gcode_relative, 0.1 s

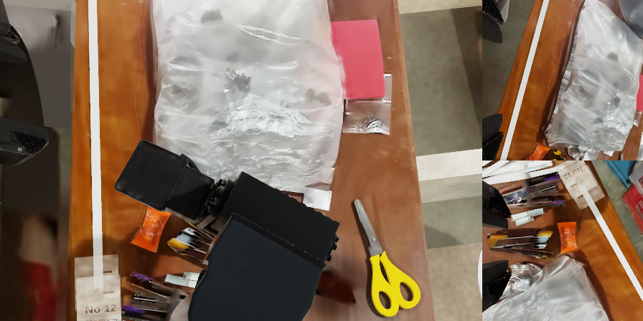R 328 11 52, 7 19 -98, 94 -34 0, 41. L 463 227 91, 22 -47 -85, -91 -42 0, 82. Camera 187 -21 917, 27 3 -96, 11 -99 0

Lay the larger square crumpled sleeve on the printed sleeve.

T1 G91 G1 X9.4 Y-11.8 Z-2.6 A0.6 B-0.9 C3.1 S56.1
